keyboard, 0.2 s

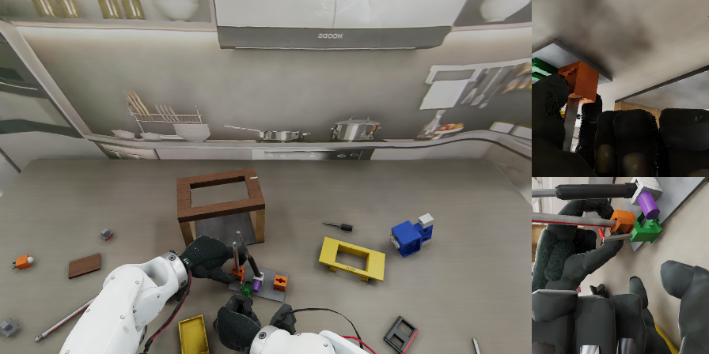R -45 648 265, 14 79 59, 94 9 -34, 22, tips -19 -133 176, -17 -168 177, -15 -132 119, 0 -126 108, 13 -127 98. L -60 659 367, 71 68 -18, 23 2 97, 21, tips -8 139 188, -8 170 181, -9 142 118, 2 139 106, 16 129 87. Camera 694, 1 69 72, 100 -1 0

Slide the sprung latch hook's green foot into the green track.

R> d11 r1 s15 k7 e1 j2 z3 L> x7
